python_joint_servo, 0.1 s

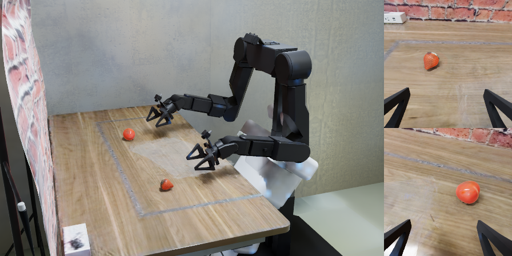R joints -7 20 -3 -98 -22 15 46, 485 -269 88, 84 21 -50, 27 -96 4, 89. L joints -3 -4 1 105 5 -1 -31, 450 223 75, 94 -2 -33, -2 -100 1, 99. Camera 984 1688 792, -32 -88 -34, -94 34 0
right.servo_j([-0.114, 0.341, -0.050, -1.716, -0.380, 0.269, 0.798])
right.gripper.move(0.089)
left.servo_j([-0.055, -0.078, 0.020, 1.830, 0.091, -0.015, -0.543])
left.gripper.move(0.099)

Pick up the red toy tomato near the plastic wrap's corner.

right.servo_j([-0.270, 0.481, -0.015, -1.527, -0.524, 0.468, 0.877])
